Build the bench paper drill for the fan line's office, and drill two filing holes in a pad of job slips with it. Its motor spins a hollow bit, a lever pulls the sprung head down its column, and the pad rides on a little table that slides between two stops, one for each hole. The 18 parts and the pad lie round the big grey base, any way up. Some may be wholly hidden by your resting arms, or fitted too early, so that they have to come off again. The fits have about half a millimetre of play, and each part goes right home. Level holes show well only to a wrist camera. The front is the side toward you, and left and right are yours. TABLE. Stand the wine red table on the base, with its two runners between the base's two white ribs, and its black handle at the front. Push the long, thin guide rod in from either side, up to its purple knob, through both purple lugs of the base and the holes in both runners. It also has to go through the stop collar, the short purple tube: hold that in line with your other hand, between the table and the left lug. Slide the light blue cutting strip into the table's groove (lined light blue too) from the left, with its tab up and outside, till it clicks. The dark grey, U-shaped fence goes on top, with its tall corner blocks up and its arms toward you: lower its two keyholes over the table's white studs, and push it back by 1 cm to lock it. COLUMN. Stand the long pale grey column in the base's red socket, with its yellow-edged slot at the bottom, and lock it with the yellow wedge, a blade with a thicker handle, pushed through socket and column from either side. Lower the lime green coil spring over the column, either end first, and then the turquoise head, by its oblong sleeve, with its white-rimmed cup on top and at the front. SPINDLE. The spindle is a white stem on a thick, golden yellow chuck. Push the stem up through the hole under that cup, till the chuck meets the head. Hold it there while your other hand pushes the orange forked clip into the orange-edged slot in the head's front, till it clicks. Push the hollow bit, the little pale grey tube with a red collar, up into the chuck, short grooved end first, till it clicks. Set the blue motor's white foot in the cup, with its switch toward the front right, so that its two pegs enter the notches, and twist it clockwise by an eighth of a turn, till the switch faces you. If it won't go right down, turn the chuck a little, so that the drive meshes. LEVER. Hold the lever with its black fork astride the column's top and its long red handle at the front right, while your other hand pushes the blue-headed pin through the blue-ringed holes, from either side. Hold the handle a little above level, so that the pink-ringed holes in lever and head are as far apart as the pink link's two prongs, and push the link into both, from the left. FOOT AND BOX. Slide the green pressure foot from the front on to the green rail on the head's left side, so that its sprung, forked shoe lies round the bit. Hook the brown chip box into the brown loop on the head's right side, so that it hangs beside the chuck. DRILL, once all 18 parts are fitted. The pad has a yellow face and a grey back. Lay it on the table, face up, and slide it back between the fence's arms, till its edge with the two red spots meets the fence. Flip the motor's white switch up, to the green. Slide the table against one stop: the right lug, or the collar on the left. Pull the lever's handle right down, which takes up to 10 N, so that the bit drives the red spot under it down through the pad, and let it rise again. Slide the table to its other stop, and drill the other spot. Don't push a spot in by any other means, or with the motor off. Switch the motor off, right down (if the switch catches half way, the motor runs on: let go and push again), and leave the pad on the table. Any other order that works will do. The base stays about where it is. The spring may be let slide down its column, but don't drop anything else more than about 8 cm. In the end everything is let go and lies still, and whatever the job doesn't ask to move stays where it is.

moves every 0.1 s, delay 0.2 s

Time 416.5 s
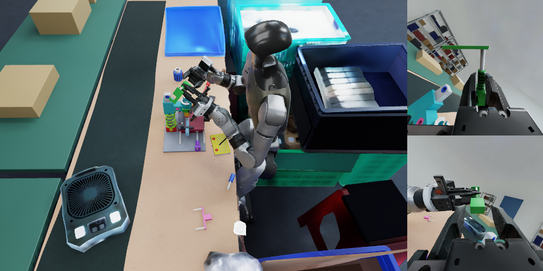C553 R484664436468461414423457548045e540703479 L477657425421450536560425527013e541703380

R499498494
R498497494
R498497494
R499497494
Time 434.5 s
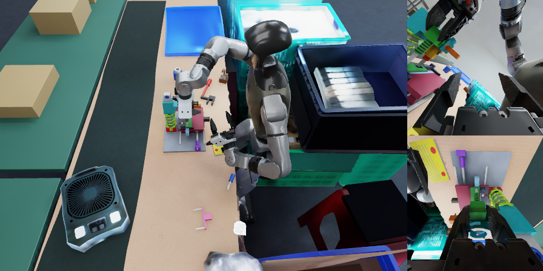C553 R482697429499599513400499497028e510637451 L512694425469454583576435493069e560693363

R498500502
R498500501
R498500501
R498500501
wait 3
R499500501500499501514
R499500501500499501511
R499500501500500501509
R503500500
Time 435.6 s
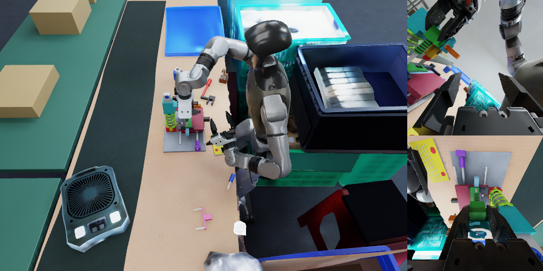C553 R480697429497599513400497497038e510637451 L512694425469454583576435493069e560693363

R503500499
R503500499
R503491497
R503482496
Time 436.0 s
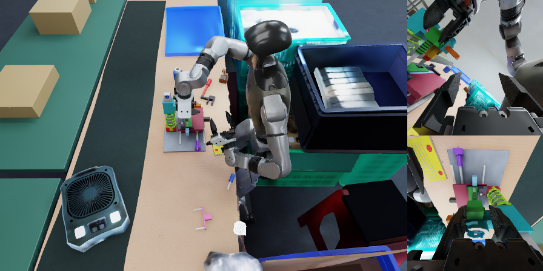C553 R480697430497599514400497497038e510636451 L512694425469454583576435493069e560693363

R503476495
R501476497
R501485498
R501493499
